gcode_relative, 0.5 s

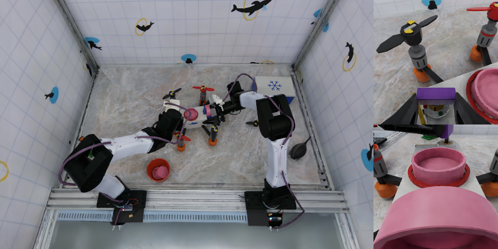R 368 -40 81, -18 94 -28, 98 18 -2, 74. L 347 89 134, 86 -14 -49, -17 -99 -2, 33. Camera -172 14 950, 49 2 -87, 1 -100 -2

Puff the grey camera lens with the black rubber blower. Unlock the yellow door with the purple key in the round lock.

T1 G91 G1 X0.0 Y0.0 Z0.0 A0.0 B0.0 C0.0 S33.5
T2 G91 G1 X-1.3 Y-3.0 Z0.0 A0.6 B-0.2 C10.3 S0.0
